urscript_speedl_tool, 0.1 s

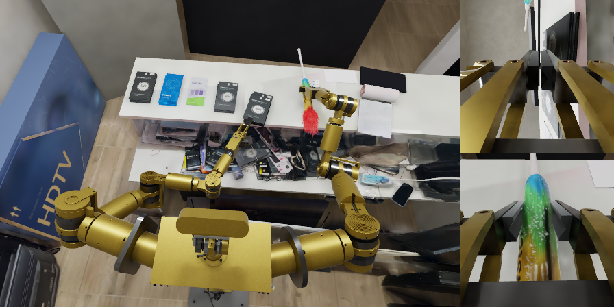R 418 1082 938, 2 66 75, 100 0 -3, 32. L 112 1072 719, 43 18 88, -6 98 -17, 3. Camera 1464, 2 89 45, 100 -2 0

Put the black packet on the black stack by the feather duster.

speedl(in_tool([-0.033, 0.002, 0.028, 0.00, 0.00, 0.00]), a=5) # right
rq_move(255) # right
speedl(in_tool([-0.006, 0.042, 0.000, 0.00, 0.00, 0.00]), a=5) # left
rq_move(255) # left
